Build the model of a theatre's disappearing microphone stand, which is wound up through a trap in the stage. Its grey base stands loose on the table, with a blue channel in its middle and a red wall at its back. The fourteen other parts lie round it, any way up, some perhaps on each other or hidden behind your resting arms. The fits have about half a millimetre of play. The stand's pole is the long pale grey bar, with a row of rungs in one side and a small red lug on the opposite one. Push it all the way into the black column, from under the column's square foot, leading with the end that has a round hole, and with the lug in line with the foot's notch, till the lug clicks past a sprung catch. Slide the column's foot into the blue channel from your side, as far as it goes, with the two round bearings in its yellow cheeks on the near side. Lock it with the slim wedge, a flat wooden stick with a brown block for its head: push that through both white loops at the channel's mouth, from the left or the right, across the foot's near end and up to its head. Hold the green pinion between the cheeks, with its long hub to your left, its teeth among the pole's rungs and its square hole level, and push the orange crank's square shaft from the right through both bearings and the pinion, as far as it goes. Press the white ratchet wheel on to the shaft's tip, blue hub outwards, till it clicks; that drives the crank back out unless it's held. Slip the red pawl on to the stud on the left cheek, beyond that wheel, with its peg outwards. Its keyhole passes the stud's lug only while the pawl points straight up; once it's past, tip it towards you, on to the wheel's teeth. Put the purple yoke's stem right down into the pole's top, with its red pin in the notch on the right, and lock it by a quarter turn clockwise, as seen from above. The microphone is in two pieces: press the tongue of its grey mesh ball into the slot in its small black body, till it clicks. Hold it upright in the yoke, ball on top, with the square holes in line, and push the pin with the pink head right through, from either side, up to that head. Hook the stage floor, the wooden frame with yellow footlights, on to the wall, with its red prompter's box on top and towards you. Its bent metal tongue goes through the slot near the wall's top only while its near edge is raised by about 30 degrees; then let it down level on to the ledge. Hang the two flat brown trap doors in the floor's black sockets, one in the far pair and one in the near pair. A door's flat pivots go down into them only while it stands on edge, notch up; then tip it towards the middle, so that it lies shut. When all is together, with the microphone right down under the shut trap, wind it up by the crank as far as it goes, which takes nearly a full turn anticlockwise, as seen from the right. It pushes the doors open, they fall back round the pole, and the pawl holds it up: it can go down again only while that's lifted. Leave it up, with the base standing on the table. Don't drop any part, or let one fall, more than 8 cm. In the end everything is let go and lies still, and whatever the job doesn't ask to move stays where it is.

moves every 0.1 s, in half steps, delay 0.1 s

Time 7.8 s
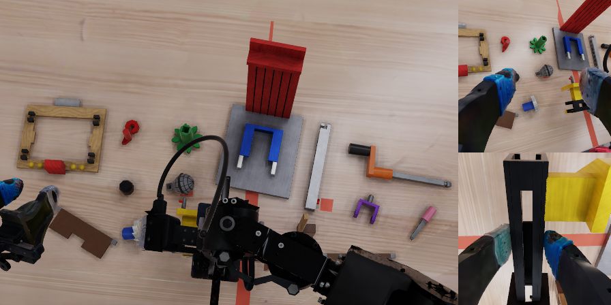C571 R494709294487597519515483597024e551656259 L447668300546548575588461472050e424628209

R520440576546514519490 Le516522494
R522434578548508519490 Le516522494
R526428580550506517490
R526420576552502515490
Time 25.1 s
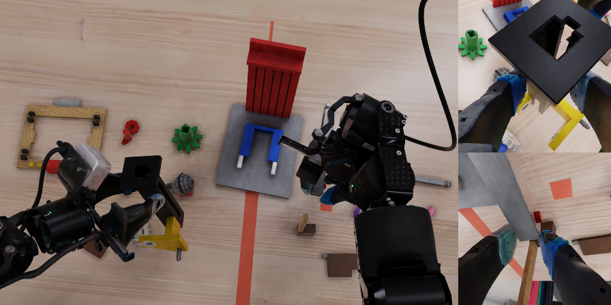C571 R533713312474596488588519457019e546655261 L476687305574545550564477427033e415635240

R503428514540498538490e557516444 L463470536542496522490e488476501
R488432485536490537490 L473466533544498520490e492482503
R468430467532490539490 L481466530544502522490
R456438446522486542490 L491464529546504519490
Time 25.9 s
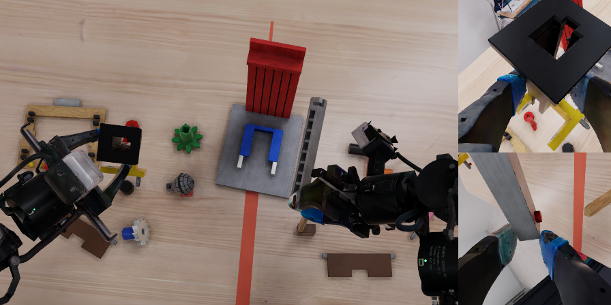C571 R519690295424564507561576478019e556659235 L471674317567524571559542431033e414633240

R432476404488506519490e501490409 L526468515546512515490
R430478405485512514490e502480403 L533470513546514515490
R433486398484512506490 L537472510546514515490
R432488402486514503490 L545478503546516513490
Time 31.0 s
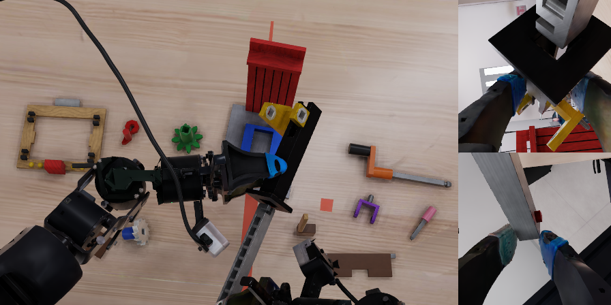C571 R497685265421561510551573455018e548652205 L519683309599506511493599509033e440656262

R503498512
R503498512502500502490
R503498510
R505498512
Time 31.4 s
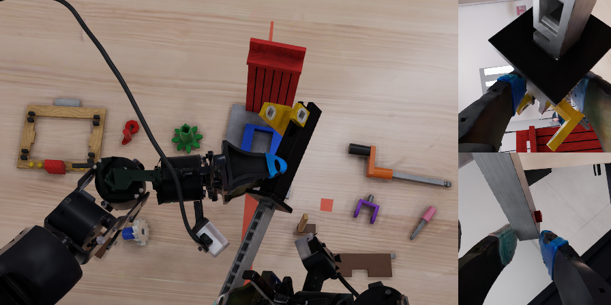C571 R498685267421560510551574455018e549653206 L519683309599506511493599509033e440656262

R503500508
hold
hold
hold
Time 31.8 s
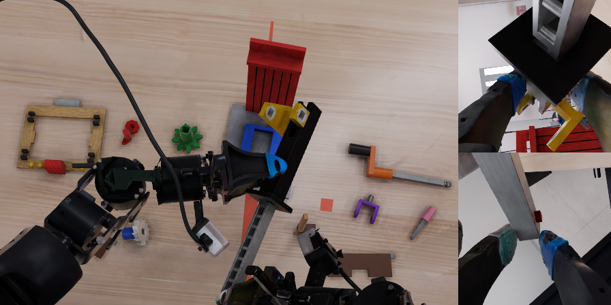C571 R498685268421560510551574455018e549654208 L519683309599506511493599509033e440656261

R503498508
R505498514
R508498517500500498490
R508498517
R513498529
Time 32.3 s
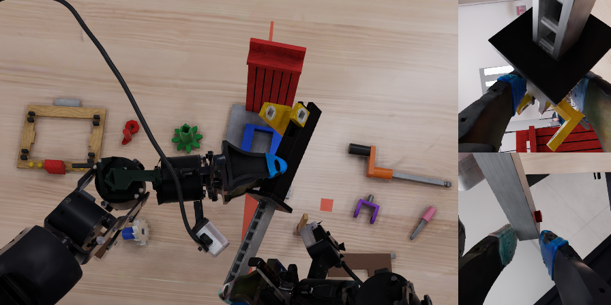C571 R500685271421561510551573455018e550656211 L519683309599506511493599509033e440656261

R518498540
R523498546
R523498546e523512548
R523498546e525508548
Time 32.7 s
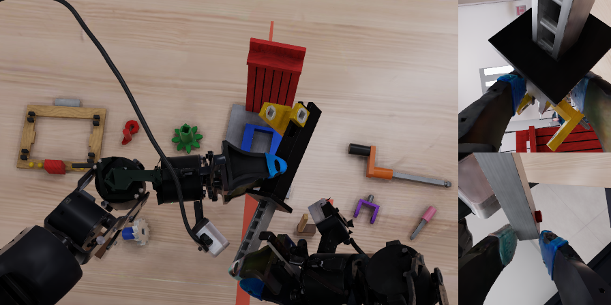C571 R503684278421560509551574456018e552658218 L519683309599506511493599509033e441656262

R521500544
R518502538500504496490 L501500492
R520504540501508494490 L503502486502506500490
R524506542503510492490 L504504481502508500490
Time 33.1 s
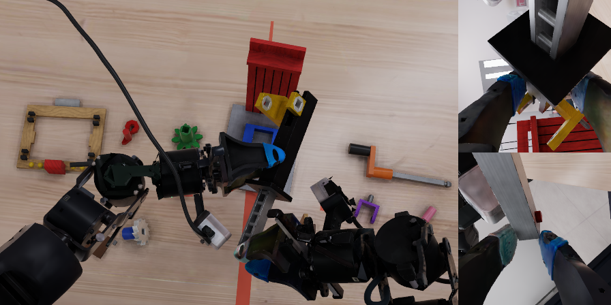C571 R504682281419558503551574457018e555659225 L518682313599505516494599508033e441656262

R527508546503512492490 L504504479502510500490
R524508540503510494490 L504504483500506500490
R514506523500506496490 L501504494
R512504519
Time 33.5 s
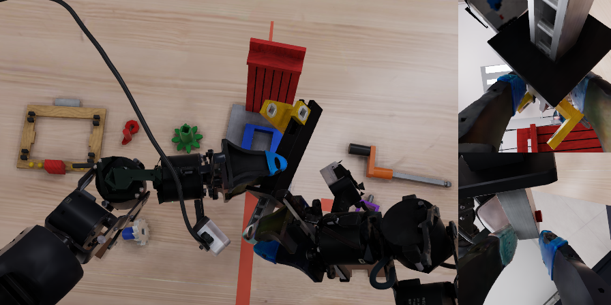C571 R507683287420560507551574456018e556660228 L519683310599505512494599509033e441656262

R512502519
R514502523
R515502525502504496490
R514504523504506496490 L500500496
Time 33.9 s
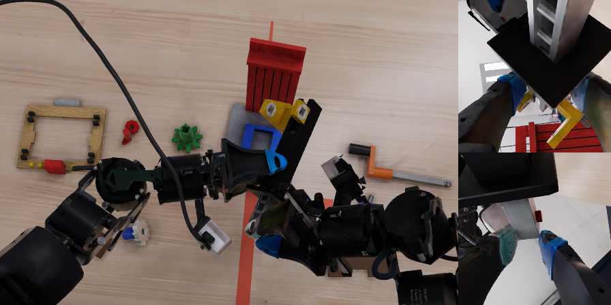C571 R508683289420560506552574456018e556660230 L519683310599504513494600508033e441656261

R512504515502506496490 L499500494
R507504507
R507504505
R505504506
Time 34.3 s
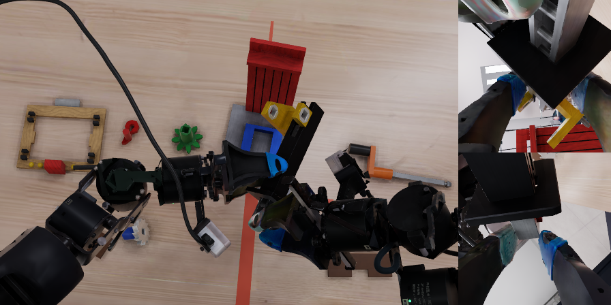C571 R508683290421560507552573456018e556660231 L519683309599505512494599509033e441656261

R505504506
R505504506
R505502506
R504502504
R504502504
R504502504
R502502502
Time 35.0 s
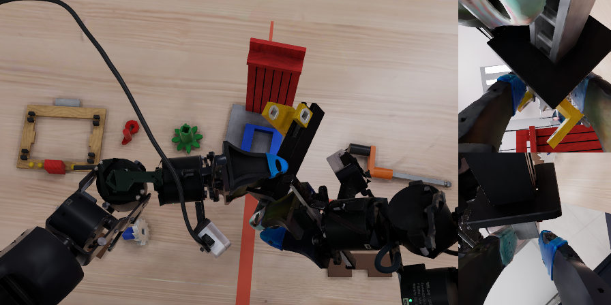C571 R509683291421561508552573456018e556660231 L519683309599505511494599509033e441656261

hold
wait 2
R500500498500500500514
R500500500500500500511
R500498500500500502507
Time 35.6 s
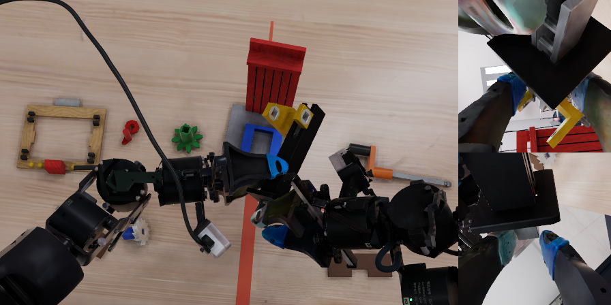C571 R510684292422562510552572454028e556660231 L519683309599505511494599509033e441656261

R493494495
R493494495
R494496497
R496496496
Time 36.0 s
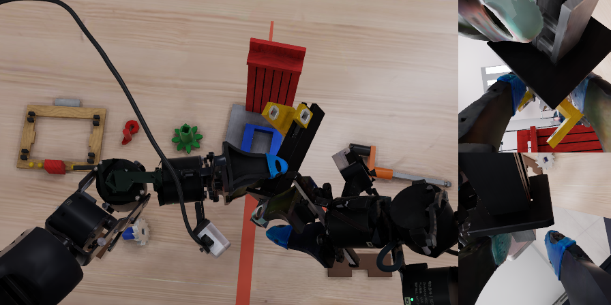C571 R510684292422562510552572454028e556660231 L519683309599505511494599509033e441656261

R498498496
hold
hold
hold
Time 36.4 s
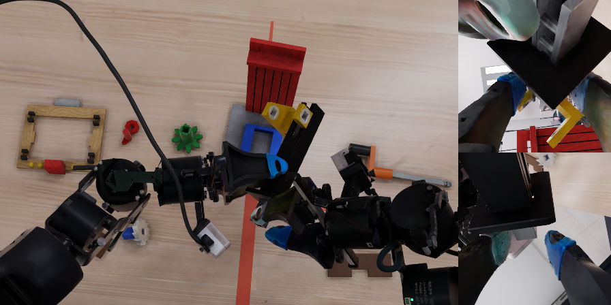C571 R510683292421561509551573455028e557659231 L519683309599505512494599509033e441656261

hold
R508494499
R516486498
R527476493504502500500
R531468485506506499500
R518472476512516503500
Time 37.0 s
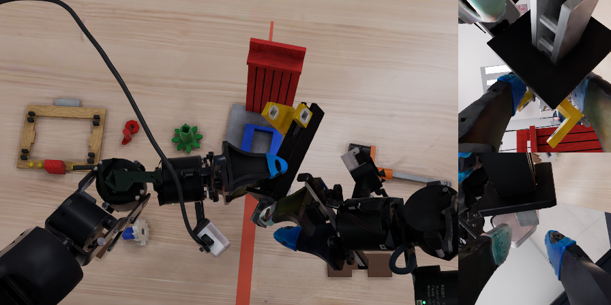C571 R514679290421560512550574456028e557658227 L519683309599505512494599509033e441656261

R501478470517522504500
R489488469521528508472
R483492476525530510472
R484500480523532510487
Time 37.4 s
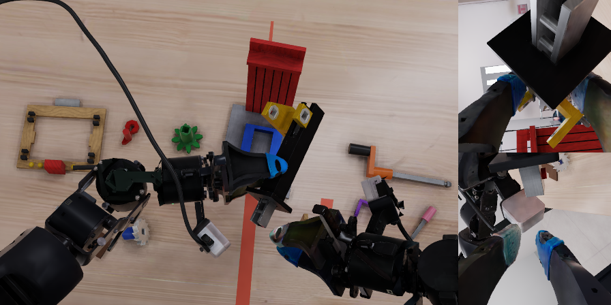C571 R513676285422553534539583459000e550655212 L519683309599505512494599509033e441656261

R484502486523532508500
R487508493521532508500
R488514499521532510500
R489522507521532510500
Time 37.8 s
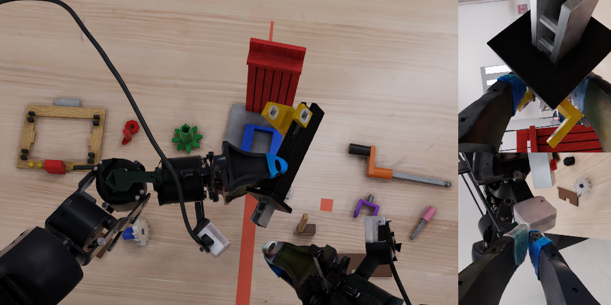C571 R511676284429541557526591467000e538649200 L519683309599505512494599509033e441656261

R487530509519532510500
R488532517519530508500e495492494
R486534522517526508500e510506503
R487530515513516507500
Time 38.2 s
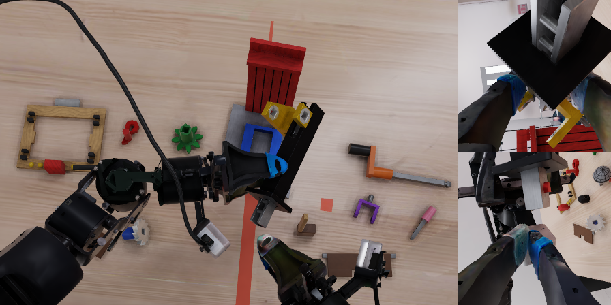C571 R510682287444525579514597479000e532646197 L519683309599505512494599509033e441656261

R490522517509512505500
R500508522506508503500e524516514
R504502524e542518514
R506500521
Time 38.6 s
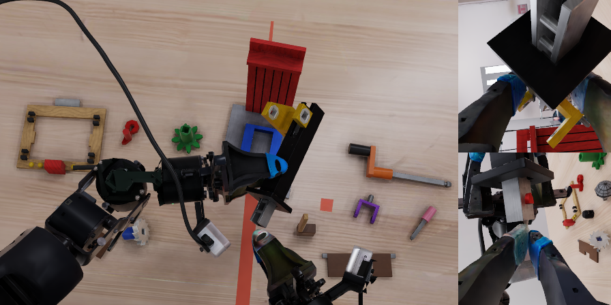C571 R510684290448520583510598483000e534648199 L519683309599505512494599509033e441656261

R506500521
R506498518
R506498518e523510512
R506500518e525510513
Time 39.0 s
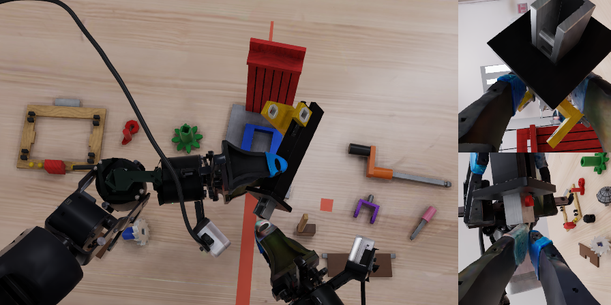C571 R510684293448520583509598482000e537650201 L519683310599505512494599509033e441656261

R506500519
R503500514
R503498508
R502500504
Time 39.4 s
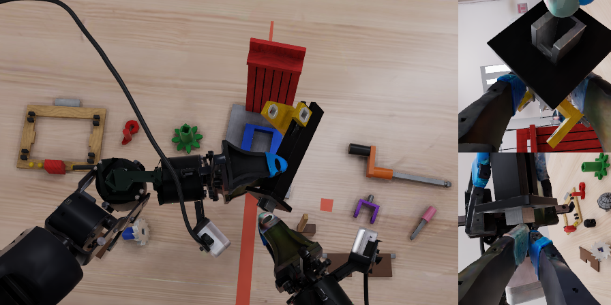C571 R511684295447520583509598483000e540651202 L519683310599505512494599509033e441656261

R500500500
R498500498
hold
hold
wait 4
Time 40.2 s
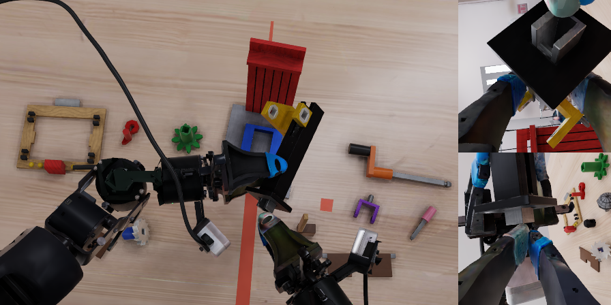C571 R511684295448520583509598482000e540651202 L519683309599505512494599509033e441656261

hold
L489508511
L480514520500498496490
L459520532506498499490
L446520540513500505490
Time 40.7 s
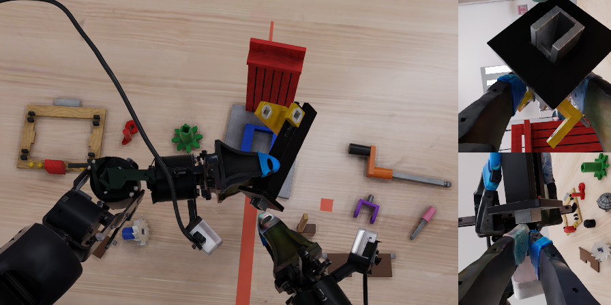C571 R511684295448520583509598483000e540651202 L515686311599504510495599510033e441655263

L437516535520506518490
L436510525527514527490
L435506509528520533490e471478511
L434502503526522538490e464476504
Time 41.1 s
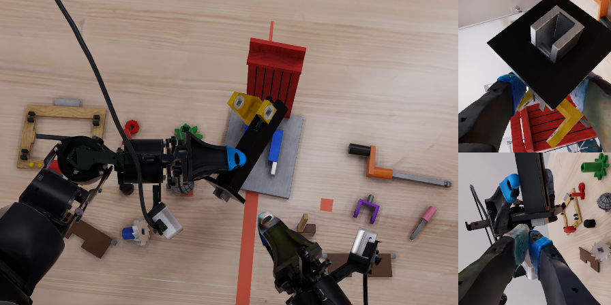C571 R511684295448520583509598483000e540651202 L503690314598521500480594528033e437651266

L433492495522520538490
L431486493522520538490
L430482481520522540490
L427480473518522542490
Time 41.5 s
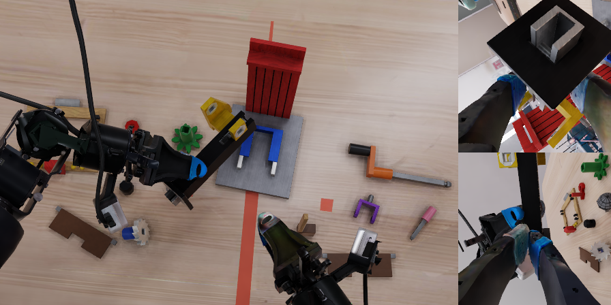C571 R511684295448520583509598483000e540651202 L488689310587548489461580546033e428645265

L430474467516520541490
L432472465514518539490
L451474471509512527490
L466480479506506518490e469454489
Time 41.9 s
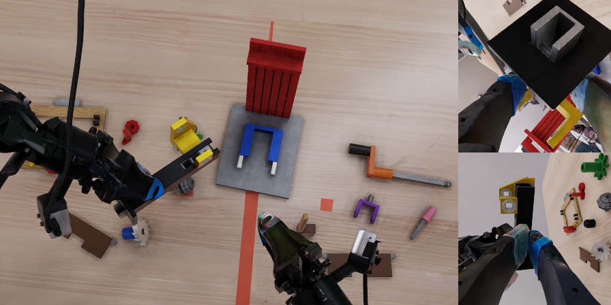C571 R511684295448520583509598483000e540651202 L475684303569570483450563559033e419636262

L483490494505500508490e481470496
L494494503
L501496508
L503496508
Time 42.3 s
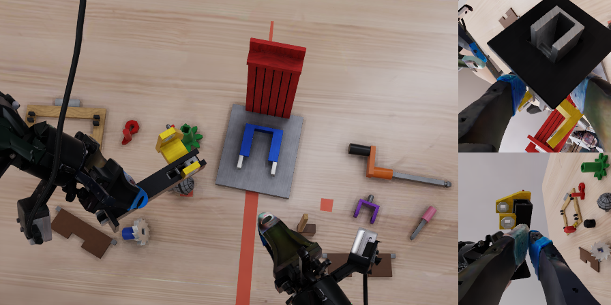C571 R511684295448520583509598483000e540651202 L473683301566573483449560561033e416632261

L501498508
L501498508
L501498506
L500498504
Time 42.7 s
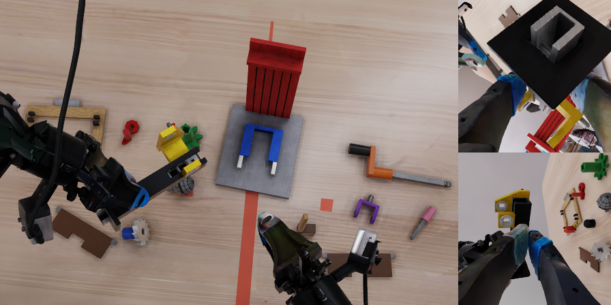C571 R511684295448520583509598483000e540651202 L473683302566573484448560561033e416632261

hold
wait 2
R496494496498496500500
R491486493496494500500
R480462498490484503500
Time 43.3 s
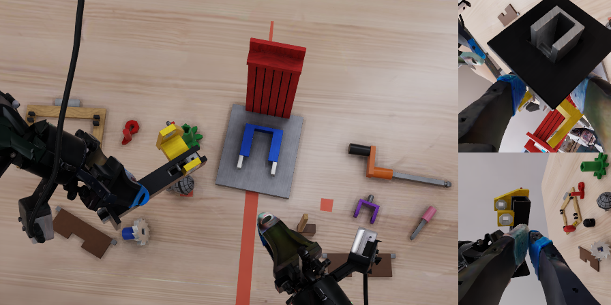C571 R511683295447521582510598481000e541651202 L473683302567573484448560561033e416632261

R470444503482476506500
R461428516479464506540
R455422529477456508540
R453436535477452510537e505554608
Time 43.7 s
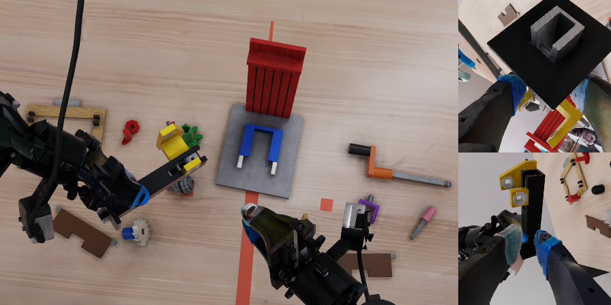C571 R503673296428532561512593465031e544655210 L473683302567573484448560561033e416632261

R453456535475452511517e499546625
R460492538473456509505
R462516540471456507500
R463542532468458505500
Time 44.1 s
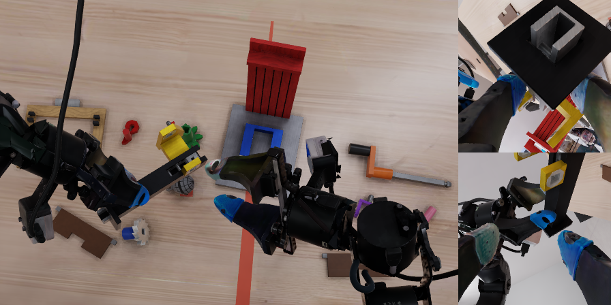C571 R493670302410535526519586453048e545661232 L473683302567573484448560561033e416632261

R467554530472460505500e483492606
R476552521478472504500e471490575
R482536516484482506500
R493518507494492501500
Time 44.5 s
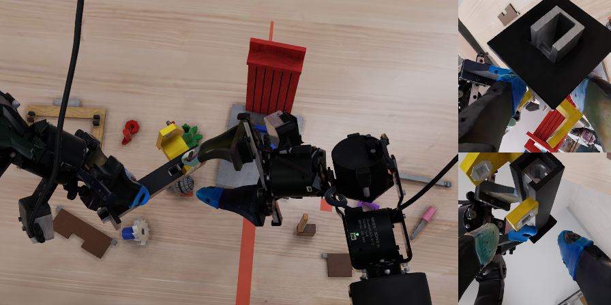C571 R488679306406534502527579445048e544661248 L473683302567573484448560561033e416632261

R498506504
hold
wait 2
R482506498498498502500
R472510497
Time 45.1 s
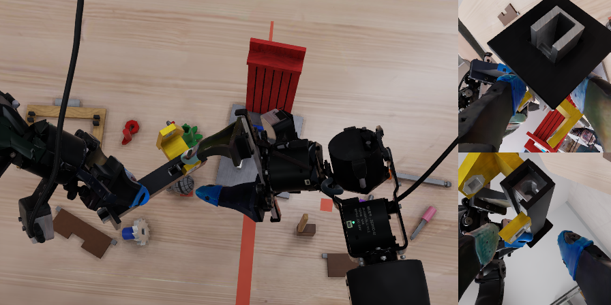C571 R487680307406534500528578445048e543660251 L473683302567573484448560561033e416632261

R470512499
R478512500
R486508499498500500500
R490506501
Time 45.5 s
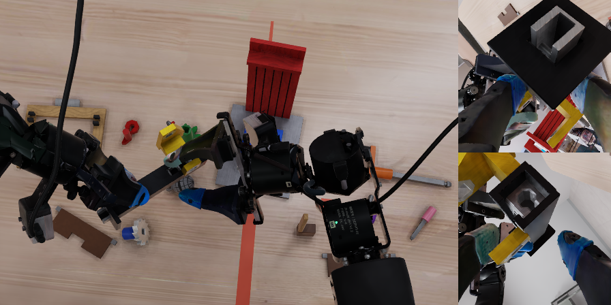C571 R482682306406533499528578444048e540660251 L473683302567573484448560561033e416632261

R488506503
R486506501e480500502
R486506501e480500502
R486504501
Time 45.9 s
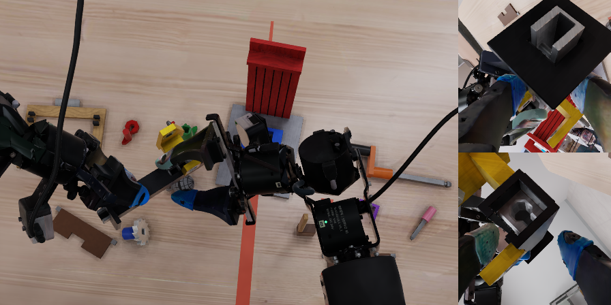C571 R479683306406534499528578444048e538660251 L473683302567573484448560561033e416632261

R492506501
R496504500500500500460
R500504502500500500460
R500504502500502500466
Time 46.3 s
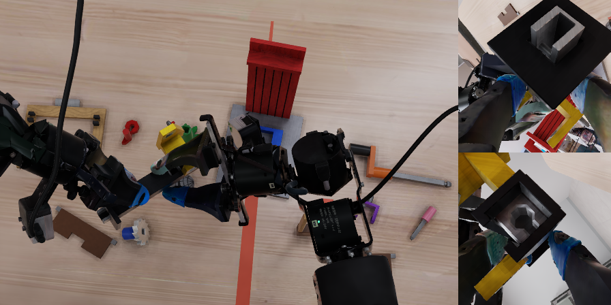C571 R478683306406533498528578444033e536660252 L473683302567573485448560560033e416632261

R502502502500502498467
R500502502500502498467
R500502504
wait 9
L500500500498500500514
L500500498498500500511
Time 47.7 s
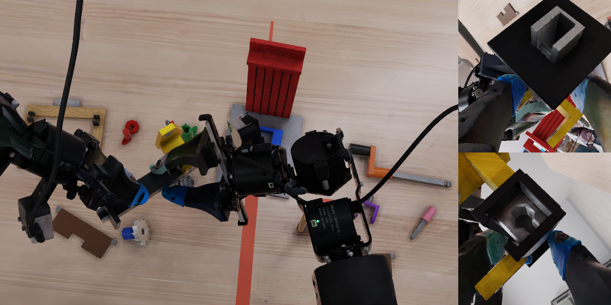C571 R477683306406533499528578444034e536660252 L473683302567573485448560560034e416632261

L500500498500502500509
R499496494 L498504498
R499496494 L498504498
R500494496
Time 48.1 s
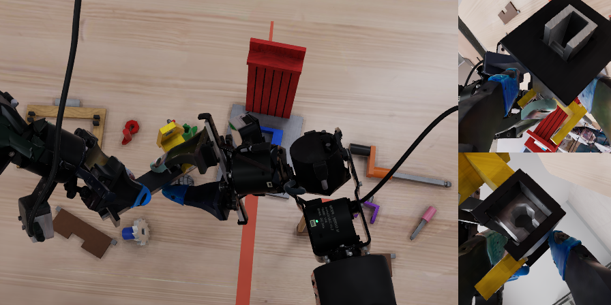C571 R477684307406535500529577443034e536660252 L473682302567573485448560561044e416631261

R500496496 L474476505
R498496496 L453450511
L461462514
R498494498 L479490510
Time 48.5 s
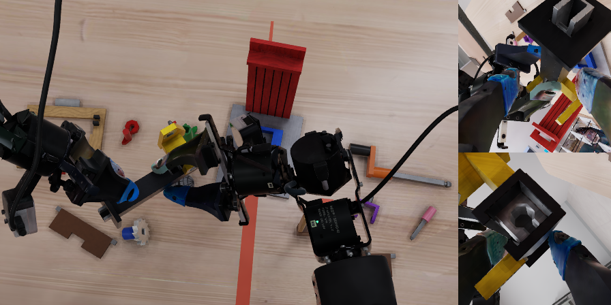C571 R478685306407536500530577443034e536660252 L468675304567572485449560562044e415629261

R496492498 L494504501
R498492498 L494504499
R498494498 L494504499
R498496500 L496504500
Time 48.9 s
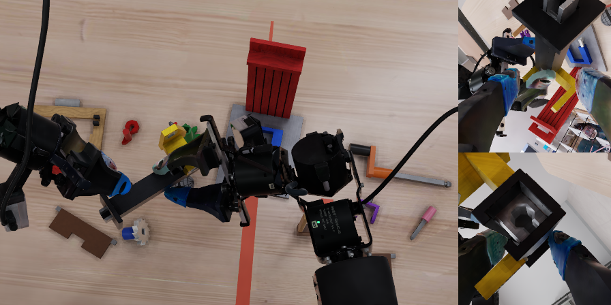C571 R478685306406535499529577443034e536660251 L468675304567572485449560562044e414628260

L496504500
L496502500
hold
hold
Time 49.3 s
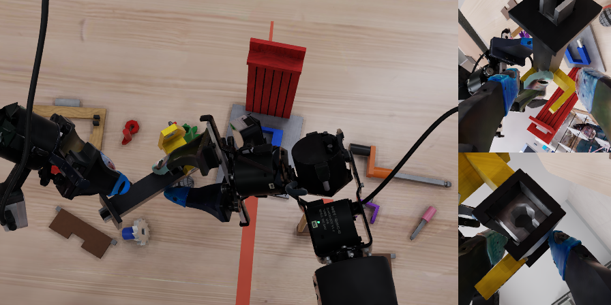C571 R478684306406534499529577443034e537660251 L468676304567572485449560561044e414628260

hold
R504502502506498495490
R510506503511496491490
R521514508524492481490
R529518513533488472490
R534518517539486468490 L504504500494494497500
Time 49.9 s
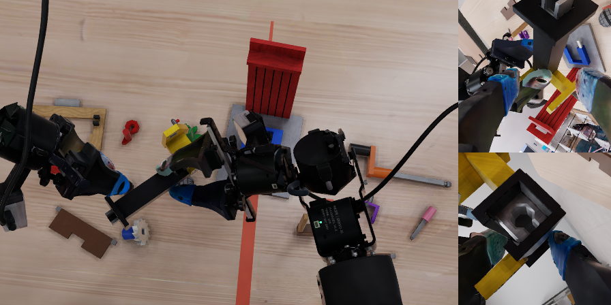C571 R480686307409541499536580453034e538660252 L468676304567572485449560561044e414628260

R534520521543486467490 L506508499489488493500
R534520521545486467490 L512516501479478488500e503500506
R534520521543488467490 L516520502470470483500e505504508
R536518520543488467490e542494502 L517524504466466481500
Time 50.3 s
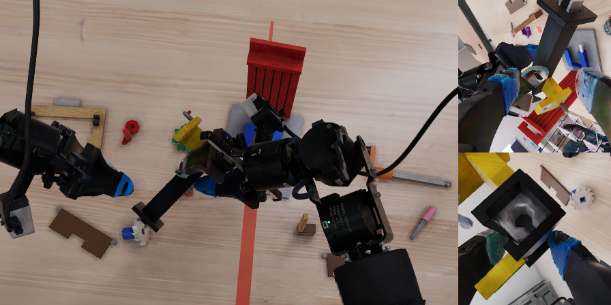C571 R488690310421561506560578484034e545659253 L469679303574565484447572545044e415629261

R536518520545488467490e544494502 L521524508464462480500
R536518520545486467490 L521528504462462480500
R536520522545488467490 L521528504462462480500
R532518521545488467490 L519528504462462480500
